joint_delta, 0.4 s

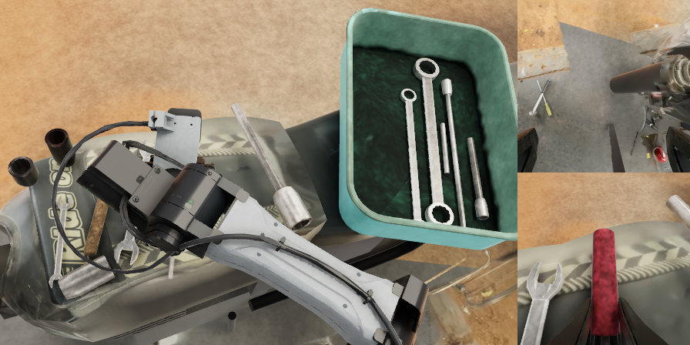R joints 46 112 118 -70 42 51, 385 -63 135, 71 -22 -67, -26 -96 5, 20. L joints 13 78 98 -83 5 13, 280 358 168, 46 1 -89, -1 -100 -1, 98. Camera 60 -7 752, 42 -24 -88, -26 -96 13

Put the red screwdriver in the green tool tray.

R489536713355487480480
